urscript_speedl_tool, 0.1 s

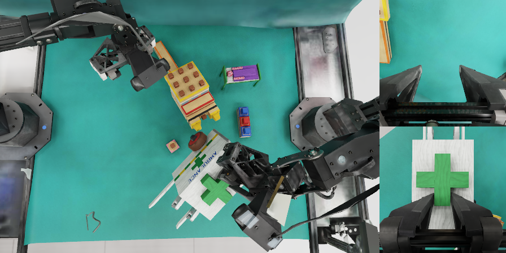R 104 542 -12, -49 87 -9, -73 -35 59, 22. L -132 632 271, -10 99 -5, -76 -11 -64, 54. Camera 826, 5 98 18, 100 -5 0

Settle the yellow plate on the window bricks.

speedl(in_tool([0.000, 0.000, 0.000, 0.00, 0.00, 0.00]), a=5) # right
rq_move(255) # right
speedl(in_tool([0.064, -0.055, -0.017, -0.01, 0.10, -0.67]), a=5) # left
rq_move(45) # left
